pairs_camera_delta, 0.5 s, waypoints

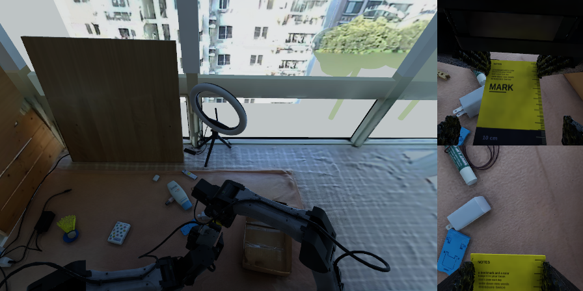R 6 264 811, -4 46 89, 87 46 -20, 49. L -25 304 770, 35 -33 88, 89 42 -19, 72. Camera 902, 3 -68 -73

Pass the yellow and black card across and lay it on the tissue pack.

R: grip=-4 | L: position x=-1 y=+8 z=+5 rotation rx=-0.8 ry=+0.3 rz=+2.3 grip=-1
